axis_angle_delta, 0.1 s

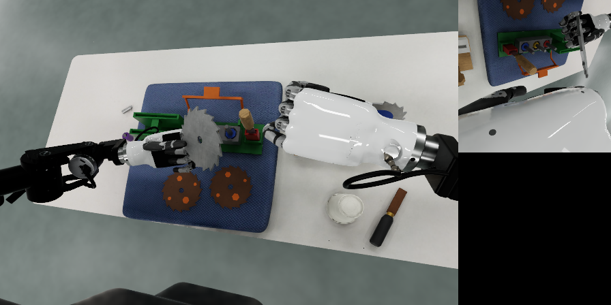R 369 -117 353, 21 56 -80, -12 83 55, 21, tips -36 126 220, -31 163 205, -40 120 159, -60 125 150, -80 130 142. L 351 61 276, 7 -74 67, 47 -57 -67, 3, tips 36 135 218, 33 155 206, 41 123 159, 61 128 151, 82 135 145. Camera 228 -136 745, 22 23 -95, 14 -97 -20

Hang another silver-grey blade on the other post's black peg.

right position: -0.7 1.1 0.3; rotation: 0.36 -0.44 0.82 2.4; gripper: 2.6; thumb: 0.0 0.0 0.0; index: 0.0 0.0 0.0
left position: -0.4 -1.1 -0.4; rotation: -0.74 0.66 0.11 4.9; gripper: 0.0; thumb: 0.0 0.0 0.0; index: 0.0 0.0 0.0
